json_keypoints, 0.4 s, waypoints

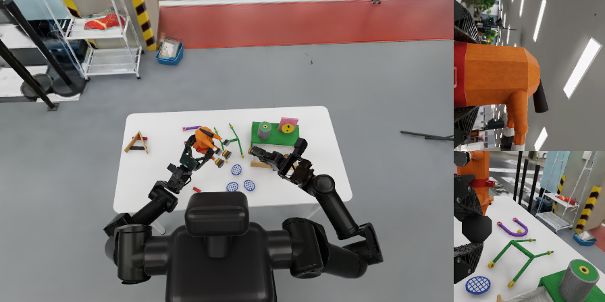R 452 -155 241, 62 60 -51, -17 -53 -83, 35. L 523 50 265, 71 -58 40, -63 -77 0, 72. Camera -96 -15 1280, 47 -2 -88, -3 -100 0
{"right": {"points": [378.2, -227.1, 302.2, 457.0, -140.7, 263.8, 447.9, -170.1, 218.3]}, "left": {"points": [438.1, 118.9, 216.6, 494.3, 13.9, 264.9, 552.4, 85.2, 264.7]}}

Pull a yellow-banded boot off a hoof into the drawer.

{"right": {"points": [424.5, -267.6, 272.6, 478.1, -211.1, 180.7, 474.2, -227.8, 170.4]}, "left": {"points": [438.2, 118.9, 216.6, 507.4, 29.9, 264.9, 539.5, 69.3, 264.8]}}
